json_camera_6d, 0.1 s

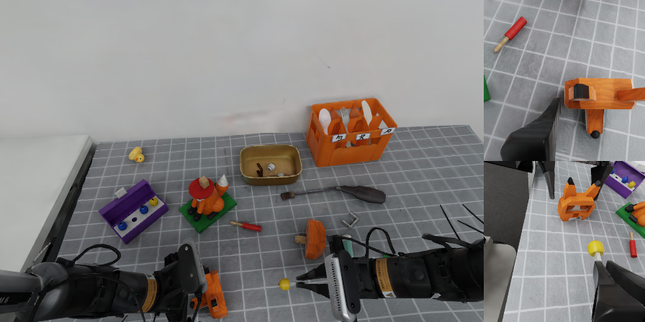R 112 221 493, -76 32 57, -3 -89 46, 4. L -70 260 524, 59 40 70, 29 70 -65, 98. Camera 616, -3 -66 -75
{"right": {"position": [0.112, 0.221, 0.493], "rotation": [-0.650, -0.331, -0.684, -0.033, -0.887, 0.461], "gripper": 0.004}, "left": {"position": [-0.070, 0.260, 0.524], "rotation": [0.751, -0.590, -0.298, 0.293, 0.701, -0.650], "gripper": 0.098}}

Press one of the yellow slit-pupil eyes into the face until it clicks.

{"right": {"position": [0.112, 0.221, 0.493], "rotation": [-0.650, -0.332, -0.684, -0.033, -0.887, 0.461], "gripper": 0.000}, "left": {"position": [-0.065, 0.262, 0.534], "rotation": [0.749, -0.590, -0.301, 0.302, 0.709, -0.637], "gripper": 0.100}}
